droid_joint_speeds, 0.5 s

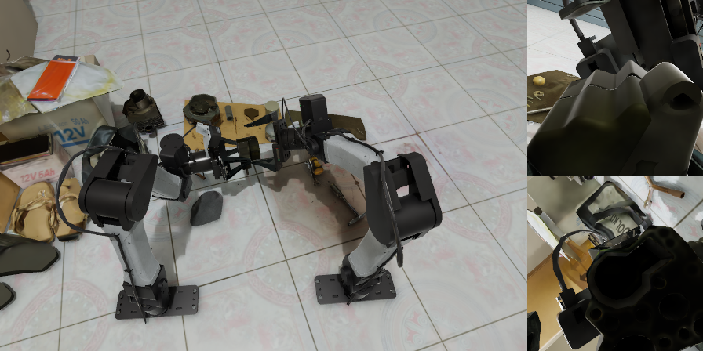R joints 14 92 56 -2 -57 95, 345 -14 191, 21 92 -33, -65 -12 -75, 98. L joints -12 108 38 69 67 -16, 339 15 158, 18 -98 -1, -94 -18 29, 72. Camera -165 -9 835, 53 -3 -84, -7 -100 -1

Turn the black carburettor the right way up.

[0.00, 0.00, 0.01, -0.01, 0.00, -0.01, 0.00, 0.00, 0.01, 0.00, 0.01, 0.00, -0.01, 0.69]
